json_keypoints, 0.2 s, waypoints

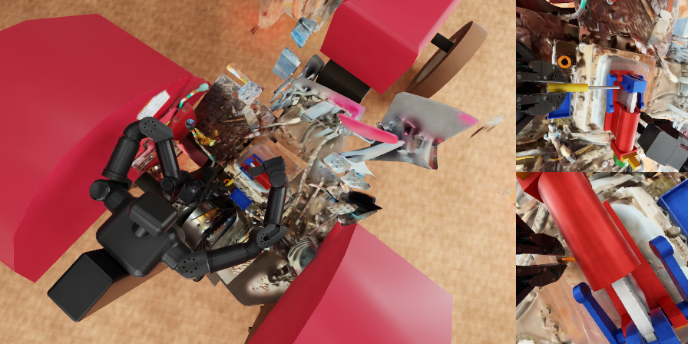R 578 -218 127, 16 -9 -98, 55 83 1, 13. L 319 -70 190, 48 -26 -84, -6 -96 27, 16. Camera 324 -289 1586, 12 10 -99, 66 -76 0
{"right": {"points": [558.6, -207.6, 245.1, 568.6, -232.2, 126.9, 586.9, -204.8, 127.3]}, "left": {"points": [261.8, -39.0, 291.1, 317.7, -87.7, 195.1, 319.8, -53.0, 185.5]}}

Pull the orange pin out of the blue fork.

{"right": {"points": [558.7, -207.2, 245.2, 563.9, -239.0, 126.9, 591.6, -197.2, 127.5]}, "left": {"points": [240.3, -36.9, 302.1, 291.9, -80.2, 202.4, 293.9, -61.0, 197.0]}}
